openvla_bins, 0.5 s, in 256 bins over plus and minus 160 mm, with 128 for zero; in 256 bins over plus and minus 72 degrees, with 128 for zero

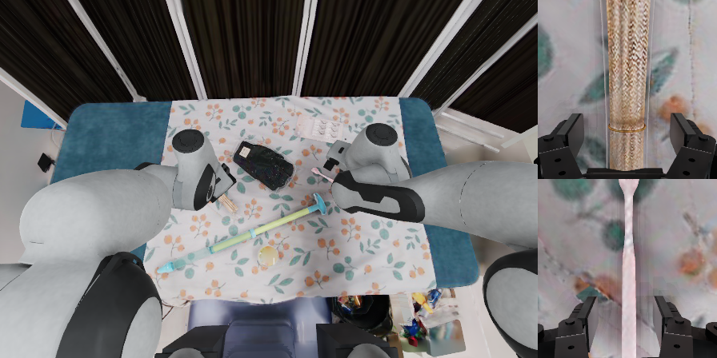R 246 18 892, -2 36 93, 56 -77 31, 40. L -180 34 877, -1 36 93, -71 66 -26, 61. Camera 859, 2 -36 -93

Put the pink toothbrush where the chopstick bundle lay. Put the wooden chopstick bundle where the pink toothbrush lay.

128 128 128 127 128 129 0 128 128 129 128 128 129 2
